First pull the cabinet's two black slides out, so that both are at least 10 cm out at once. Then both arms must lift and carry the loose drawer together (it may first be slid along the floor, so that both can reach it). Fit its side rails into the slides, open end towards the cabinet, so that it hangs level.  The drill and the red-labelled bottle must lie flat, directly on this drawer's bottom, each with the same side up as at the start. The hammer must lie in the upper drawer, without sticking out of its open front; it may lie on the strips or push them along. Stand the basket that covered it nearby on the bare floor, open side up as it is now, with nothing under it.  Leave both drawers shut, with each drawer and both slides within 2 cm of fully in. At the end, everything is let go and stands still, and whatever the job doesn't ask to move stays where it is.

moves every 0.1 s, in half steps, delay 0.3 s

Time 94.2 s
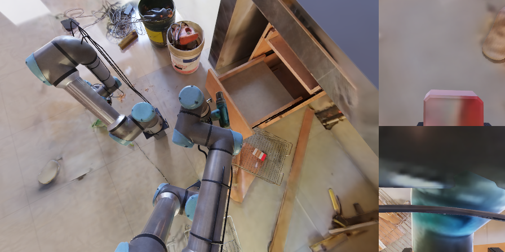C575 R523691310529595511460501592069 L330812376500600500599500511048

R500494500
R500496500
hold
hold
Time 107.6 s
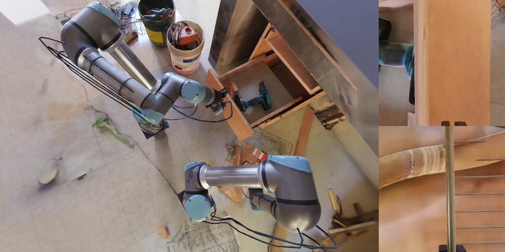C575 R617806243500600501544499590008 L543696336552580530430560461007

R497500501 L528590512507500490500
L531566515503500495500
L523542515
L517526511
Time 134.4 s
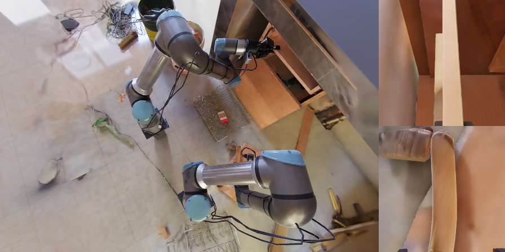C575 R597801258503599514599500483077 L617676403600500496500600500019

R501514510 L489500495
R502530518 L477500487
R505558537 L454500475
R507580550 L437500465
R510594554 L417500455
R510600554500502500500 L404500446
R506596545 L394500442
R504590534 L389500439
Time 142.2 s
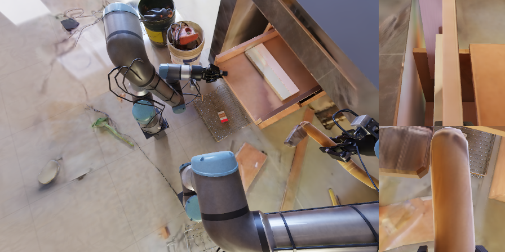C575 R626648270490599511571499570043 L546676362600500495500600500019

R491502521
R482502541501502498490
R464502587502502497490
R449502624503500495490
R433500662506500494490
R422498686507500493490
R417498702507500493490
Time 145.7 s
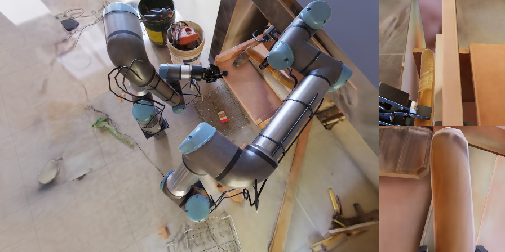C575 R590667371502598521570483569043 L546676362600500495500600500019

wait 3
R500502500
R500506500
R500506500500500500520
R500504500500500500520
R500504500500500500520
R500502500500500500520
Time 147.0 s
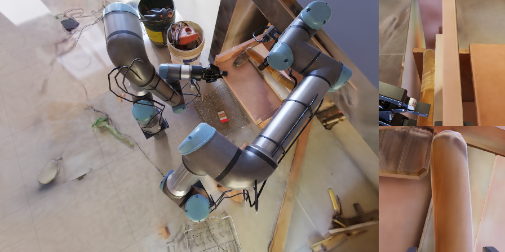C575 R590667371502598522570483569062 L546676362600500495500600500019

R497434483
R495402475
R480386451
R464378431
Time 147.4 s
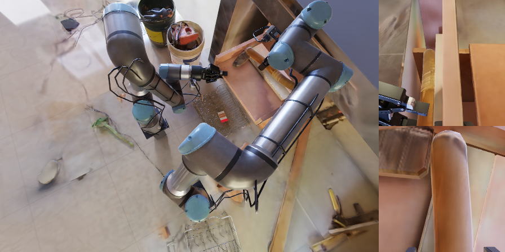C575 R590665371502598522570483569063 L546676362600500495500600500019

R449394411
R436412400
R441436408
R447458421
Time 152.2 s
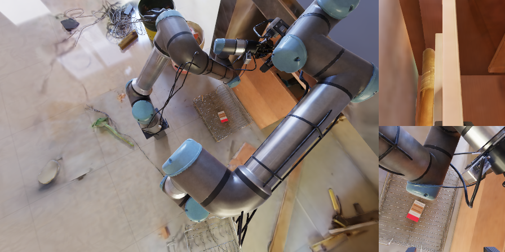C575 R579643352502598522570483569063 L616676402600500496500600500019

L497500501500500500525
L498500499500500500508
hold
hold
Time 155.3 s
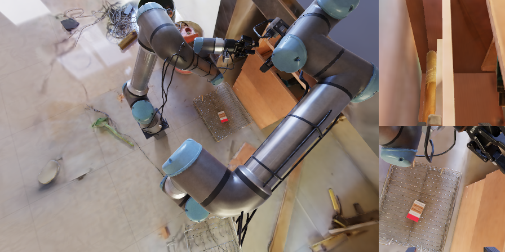C575 R579643352502598522570483569063 L589676403600500496500600500049

done
